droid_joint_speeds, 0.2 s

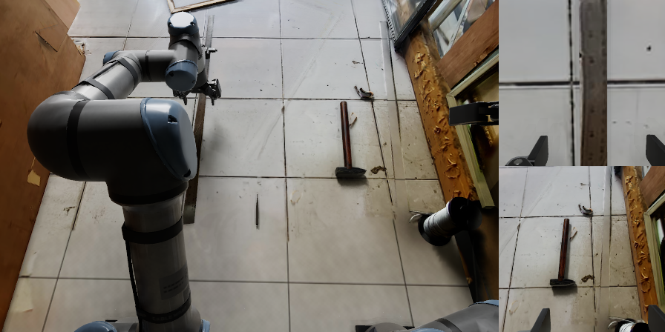R joints -71 -54 -112 -77 80 16, 378 -362 434, 49 -1 -87, 1 -100 1, 88. L joints -87 -131 -79 -60 90 3, 725 203 33, 0 0 -100, -1 -100 0, 88. Camera 41 18 892, 46 1 -89, 2 -100 -1

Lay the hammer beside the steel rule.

[0.00, 0.00, 0.00, 0.00, 0.00, 0.00, 0.00, 0.00, 0.01, 0.01, -0.01, 0.00, 0.00, 0.00]
